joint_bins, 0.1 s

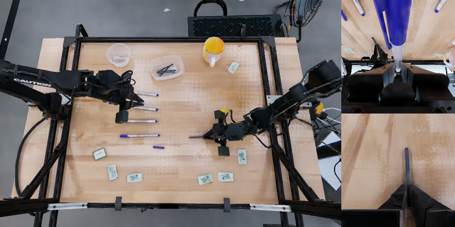R joints 28 90 16 31 18 18, -97 -157 12, -4 76 -65, 100 4 0, 5. L joints 1 71 42 -12 1 1, -3 101 154, -1 -76 -65, 100 -1 0, 8. Camera -309 -17 972, 31 1 -95, 1 -100 -1

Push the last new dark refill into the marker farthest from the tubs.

129 122 128 122 128 128 0 128 128 128 128 128 128 0
